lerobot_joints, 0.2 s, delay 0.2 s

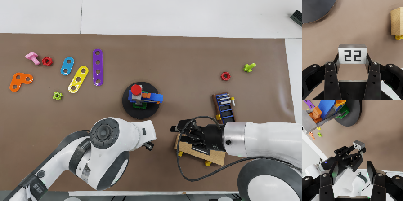R joints 18 -17 3 -137 53 127 28, 426 -93 229, 2 70 -72, -59 -57 -57, 58. L joints -18 4 -24 -126 -18 130 1, 392 32 87, -14 -22 -97, -46 -85 26, 51. Camera 459 9 765, 16 -2 -99, 0 -100 2
{"right_j1.pos": 17.8, "right_j2.pos": -17.0, "right_j3.pos": 3.4, "right_j4.pos": -136.9, "right_j5.pos": 53.4, "right_j6.pos": 126.6, "right_j7.pos": 28.4, "right_grip.pos": 66, "left_j1.pos": -18.5, "left_j2.pos": 3.7, "left_j3.pos": -24.4, "left_j4.pos": -126.5, "left_j5.pos": -18.0, "left_j6.pos": 129.7, "left_j7.pos": 1.0, "left_grip.pos": 58}

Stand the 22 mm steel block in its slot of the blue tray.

{"right_j1.pos": 23.7, "right_j2.pos": -17.7, "right_j3.pos": 6.4, "right_j4.pos": -140.8, "right_j5.pos": 62.0, "right_j6.pos": 134.0, "right_j7.pos": 12.9, "right_grip.pos": 66, "left_j1.pos": -13.5, "left_j2.pos": 1.5, "left_j3.pos": -23.5, "left_j4.pos": -126.0, "left_j5.pos": -35.5, "left_j6.pos": 123.2, "left_j7.pos": 49.5, "left_grip.pos": 13}
